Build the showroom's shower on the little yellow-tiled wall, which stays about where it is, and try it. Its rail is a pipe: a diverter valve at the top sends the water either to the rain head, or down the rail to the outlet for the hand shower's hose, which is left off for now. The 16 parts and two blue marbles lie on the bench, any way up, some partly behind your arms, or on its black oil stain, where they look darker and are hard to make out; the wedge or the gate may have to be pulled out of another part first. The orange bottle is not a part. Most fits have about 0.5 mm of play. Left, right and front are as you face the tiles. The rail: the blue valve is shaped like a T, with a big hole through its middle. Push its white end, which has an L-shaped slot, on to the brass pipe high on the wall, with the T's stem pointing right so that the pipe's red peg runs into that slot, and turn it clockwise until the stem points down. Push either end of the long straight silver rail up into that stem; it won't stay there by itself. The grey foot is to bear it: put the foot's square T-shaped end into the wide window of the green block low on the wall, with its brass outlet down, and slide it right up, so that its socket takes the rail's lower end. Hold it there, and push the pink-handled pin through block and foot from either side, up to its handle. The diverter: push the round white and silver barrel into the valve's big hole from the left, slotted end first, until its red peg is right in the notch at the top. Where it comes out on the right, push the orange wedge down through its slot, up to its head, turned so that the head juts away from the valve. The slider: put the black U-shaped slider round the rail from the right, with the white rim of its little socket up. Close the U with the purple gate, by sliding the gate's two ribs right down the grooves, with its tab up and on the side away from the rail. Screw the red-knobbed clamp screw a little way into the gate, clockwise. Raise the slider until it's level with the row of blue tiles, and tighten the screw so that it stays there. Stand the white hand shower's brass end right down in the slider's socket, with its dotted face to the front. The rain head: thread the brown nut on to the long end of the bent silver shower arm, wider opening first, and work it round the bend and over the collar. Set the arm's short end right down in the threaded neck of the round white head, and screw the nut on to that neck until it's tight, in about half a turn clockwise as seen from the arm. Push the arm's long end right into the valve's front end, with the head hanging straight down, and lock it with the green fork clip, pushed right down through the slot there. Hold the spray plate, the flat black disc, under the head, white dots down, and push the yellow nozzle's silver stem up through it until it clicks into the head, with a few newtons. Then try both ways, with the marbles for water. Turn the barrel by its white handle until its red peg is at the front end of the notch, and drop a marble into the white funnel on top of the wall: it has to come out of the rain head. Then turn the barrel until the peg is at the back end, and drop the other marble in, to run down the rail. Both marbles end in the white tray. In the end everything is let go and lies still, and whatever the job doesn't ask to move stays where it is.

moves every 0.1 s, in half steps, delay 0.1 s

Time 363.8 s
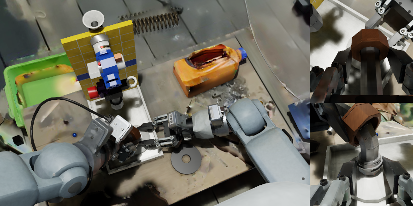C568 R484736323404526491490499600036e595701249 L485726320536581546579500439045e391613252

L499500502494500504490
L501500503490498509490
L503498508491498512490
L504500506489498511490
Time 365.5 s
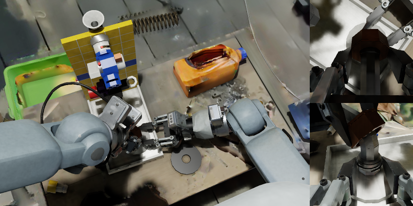C568 R484736323404526491490499600036e595701249 L485727321522593529580500440045e402604266

L500500511488502508490e551452540
L501500509487502510490e560442543
L493500508489502513490
L494502509489500513490
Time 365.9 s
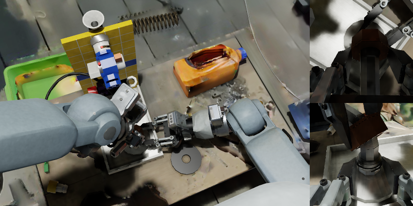C568 R484736323404526491490499600036e595701249 L486727321517597519579499439045e411597273

L498504506487500510490e554470532
L501502507487500510490e560466533
L494500509489500513490
L495502507492500510490
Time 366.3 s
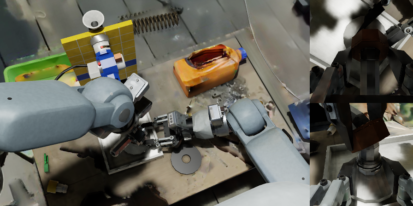C568 R484736323404526491490499600036e595701249 L486728321509599509579499439045e421592279

L498502506493500506490
Le524486510
Le517486505
L495500502
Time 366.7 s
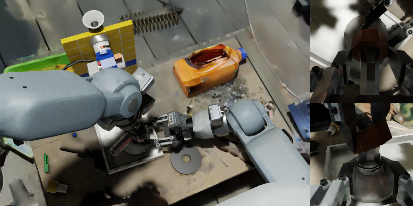C568 R484736323404526491490499600036e595701249 L486728322506600505579499439045e426591282

hold
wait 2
R500500500500500500517
R500500500500500500517
R500500500500500500515
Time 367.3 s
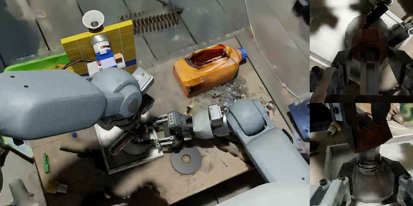C568 R484736323404526491490499600042e595701249 L485728322505600505579499439045e427590282

R500500500500500500505
hold
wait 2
R517496500
R529492503
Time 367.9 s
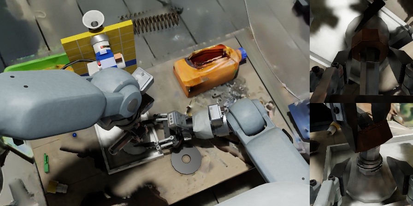C568 R485736323404526491490499600051e595701249 L485728322505600505579499439045e427590282

R533492504
R525492503
R521494502
R518494503
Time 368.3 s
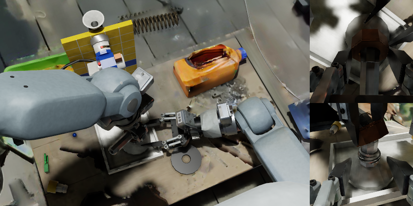C568 R490735323404526491490500600051e598700248 L485728322505600505579499439045e427590282

R518494503
R514494501
R514494501
R514494501
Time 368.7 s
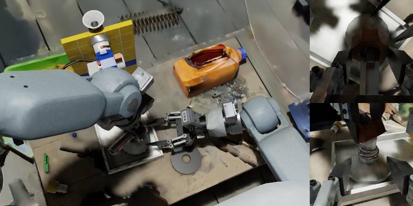C568 R493734323404526491490500600051e600699248 L485728322505600505579499439045e427590282

R510496502
R504496501
hold
hold
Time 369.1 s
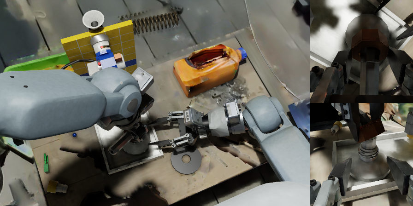C568 R494733323404526491490499600051e601699248 L485728322505600505579499439045e427590282

hold
hold
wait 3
L500500500500500500517
L500500500500500500517
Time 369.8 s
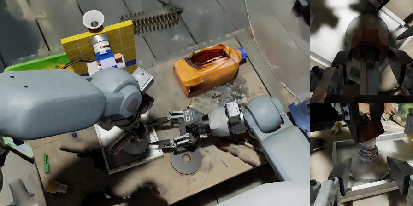C568 R494733324404526491490499600051e601698248 L485728322505600505579499439045e427590282

L500500500500500500515
L501500498500500500505
hold
hold
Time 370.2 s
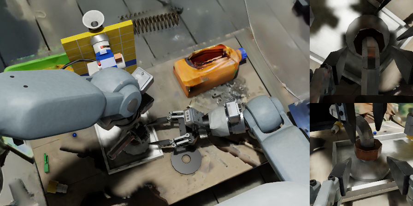C568 R494733324404526491490499600051e601698248 L485728322505600506579499439060e427590281

hold
L499486497
L499472497
L499466497
L502470494e513466490
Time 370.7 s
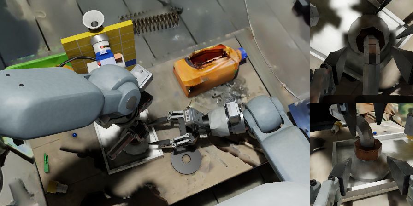C568 R494733324404526491490499600051e601698248 L485725323505600506579500439060e427588280

L502480494e517468494
L500488496
L500496494
L502500494
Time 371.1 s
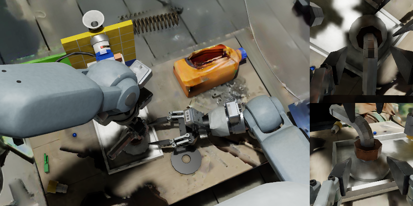C568 R494733324404526491490499600051e601698248 L485721322505600506579499439060e428583279

L502500494
L502500494
L501502496
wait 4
R513478499496502499500 L506506500508506490500
R527454498494502498500 L512510503515510478500
R534442496496502499481 L511512494516510472500
R534442496496502499481e555470503 L509512493518510471500
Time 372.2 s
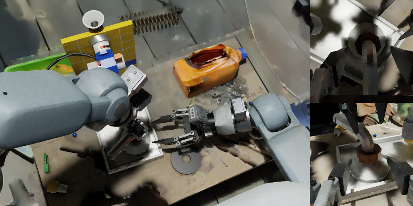C568 R498727323404527491491503600049e605697247 L486721324516598513576497435060e421585276

R532442495494500498487e564464508 L507510494518510471500
R532446491493500495500 L504508495516510472500e440530461
R529444492494502498500 L500502500516508472500
R530442495494502498500e551462503 L495498502518506471500
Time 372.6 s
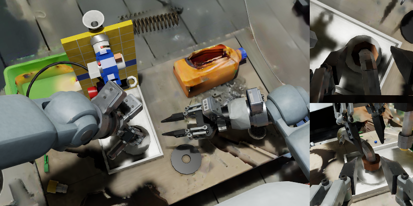C568 R505716322404528491493508599034e615690247 L488723324537589524568491428060e408592268

R530442495494500498500e558456510 L490496504518506471500
R531446493495500496500 L487494506516508472500
R530444495495502496500 L476490518517508472500
R530442495495502496500e543458506 L466488525520506471500e456550453
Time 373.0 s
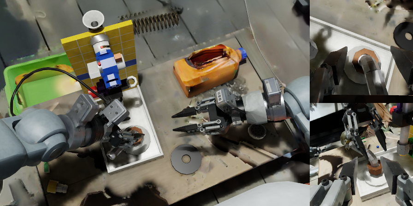C568 R511704321405529490494513599034e624683248 L488720325558575532560487421060e398599259

R529440497495500496500e548452510 L455496525519506473496e459558456
R527444496493500495500 L450502523519508473500
R527442498493502497500 L448514518522510477500
R527442498494502498500e540450507 L445530508522510478500
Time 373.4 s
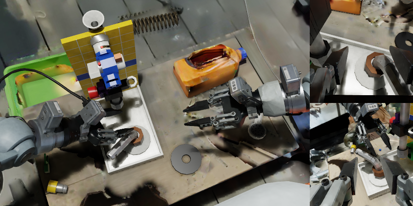C568 R517691320405530490495519598034e631675249 L481719329574556536551488415057e391610252

R526442500495500496500e546438514 L459546490522512478500
R527446498494500493500 L469558481523512479500
R526442500493502495500 L490556466520510482500e496604473
R524440499493500497500e536438512 L507548460517510483500e497602464
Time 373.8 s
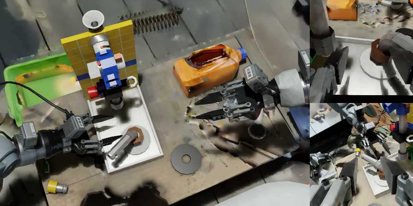C568 R522679320406532488496524597034e638666251 L476727325586537535540496408057e390625250

R523440503493500495500e542422519 L513522473512506485500
R523450503494500493500 L509516482507502492500
R521448502495500496500 L504502495506500496500e496534473
R518444503495500496500e525442514 L503504499e494532465
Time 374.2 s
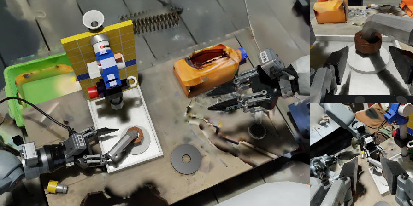C568 R526667320407534486497530595034e644655254 L478731319590527533535500406057e390638245

R507448503497496490500e529418535 L495498507
R502462501500490483500 L496498505
R481494499507484481500 L495500502e497518475
R464524503514482480500e507408580 L496500500e495524470
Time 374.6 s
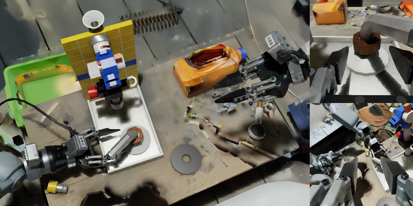C568 R527658319411541481494531595034e648642262 L479732319590526534535500406057e389642242

R456546497516478476500e499394590 L494498504
R455554495517476474500 L497498503
R455556495516476476500
R457556496516478476500 Le498518478
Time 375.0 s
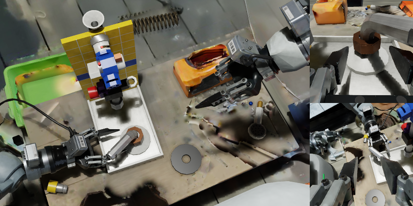C568 R518666319422557474483521596034e646622281 L479731319590526534535500406057e389645238

R459556495518478477500 L496500500e498522473
R457554494518476477500 L497498503
R457556494518476477500 L499498504
R458554496518478477500
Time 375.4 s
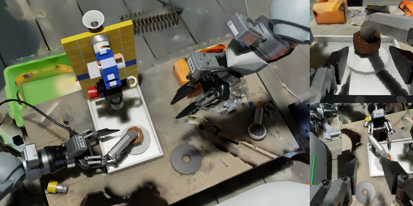C568 R508677318438573471469512594034e634603300 L478731319590526534535500406057e389648235

R460552499518478477500 Le500516483
R460552499520476478500 Le502520479
R457552500520476478500 L497498503
R458552498520476478500
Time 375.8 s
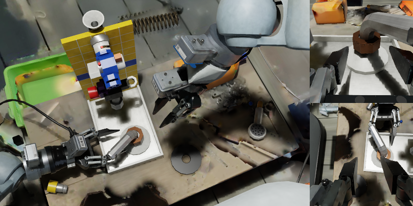C568 R500688316456585472455506589034e615590315 L479732319590526534535500406057e389649233

R459552501522476478500
R459552501522478478500
R457550500522478478500e360456528 Le501514486
R457550500522476478500e351456516 Le502518484
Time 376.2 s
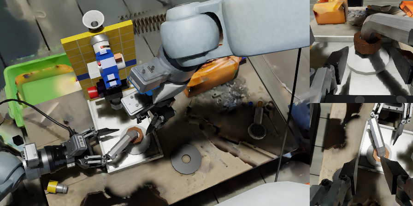C568 R491698315475595479441502581034e590583325 L478731319590526534535500406057e389650232

R464546503521478480500
R470540505517484483500
R473530502514488486500e401478489
R475524503513488490500e414476483
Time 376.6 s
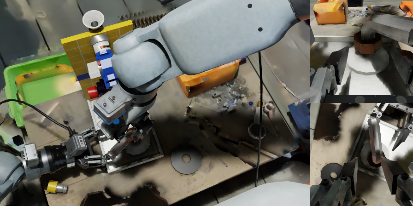C568 R484707314490599489430501572034e565578327 L478731320590526534536500407057e389652230

R484518509512490492500 Le503512488
R487516510509494493500 Le503514486
R488514508507496494500
R489512506506496496500
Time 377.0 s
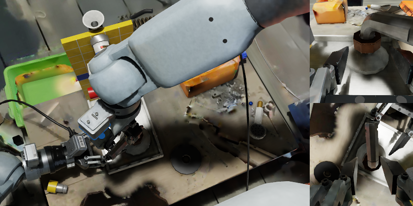C568 R481711313497600495426501567034e551575325 L478732319590526534535500407057e389653229

R491508505505496498500e474492490
R490506504505496498500e472492489
R491508507506496496500
R491508507506496496500 Le504512489
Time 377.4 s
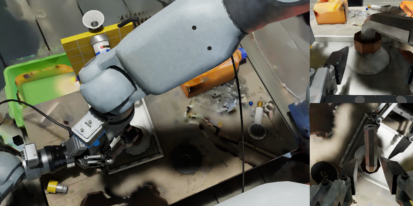C568 R479713313500600498424501564034e546575324 L478731320590526534536500407057e389654228

R495504507 Le504512489
R499500508
R499500508
R499500508
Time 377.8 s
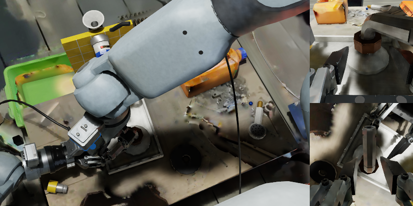C568 R478714313501600500423501563034e543575323 L478731320590526534536500407057e390655227

R499500508
R499500508
R500500506
R500500504
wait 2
R497518501505500498500 L515506506
R496530499509500493500 L527508508
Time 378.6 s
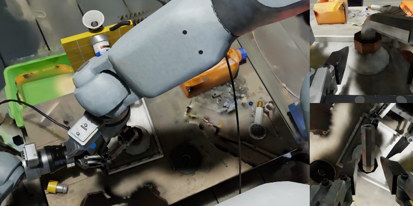C568 R478714314501600501423500563034e542576323 L478732320590526535536500407057e390655227

R499526491505500493500 L527506507
R498520495503500497500 L524504505
R498520499503502497500 L524506505
R500522496 L522504504e509518499
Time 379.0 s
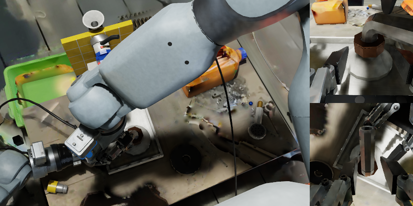C568 R478719313505600505423500563034e537578323 L482733321590526535536500407057e391657229

R500514500503500499500 L514504503e507516494
R502512501 L513500505
R501514498 L517500507
R503516499 L519502507
